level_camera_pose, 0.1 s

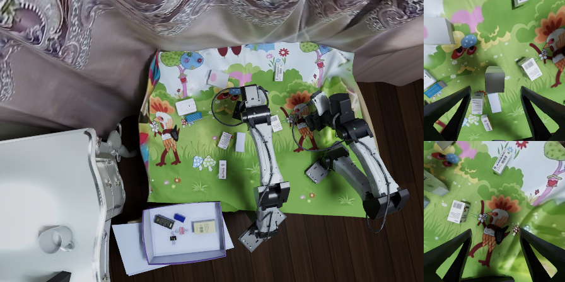R 393 1154 208, -29 88 39, 81 1 58, 81. L 151 1145 198, 9 98 19, 95 -3 -31, 84. Camera 1288, 0 100 8, 100 0 0
R598788302471588539581501558081 L538786299509598519595497469084

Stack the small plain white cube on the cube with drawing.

R598789302471588539581501558081 L538776297508597523595499469085
